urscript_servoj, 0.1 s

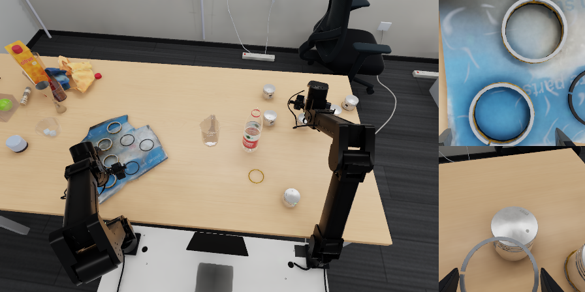R joints 2 120 82 9 15 6, 586 -340 80, 81 -25 -52, -27 -96 3, 57. L joints 31 57 32 -38 1 -1, 198 420 52, 36 22 -91, 52 -86 0, 72. Camera -158 1 867, 54 3 -84, 6 -100 1
servoj([0.0385, 2.0977, 1.4363, 0.1532, 0.2704, 0.1131]) # right
rq_move(91) # right
servoj([0.5495, 0.9926, 0.5649, -0.6621, 0.0136, -0.0105]) # left
rq_move(46) # left

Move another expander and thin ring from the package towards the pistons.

servoj([0.0262, 2.1509, 1.5000, 0.1542, 0.2998, 0.1398]) # right
rq_move(123) # right
servoj([0.5537, 1.0247, 0.5481, -0.6103, 0.0157, -0.0067]) # left
rq_move(45) # left
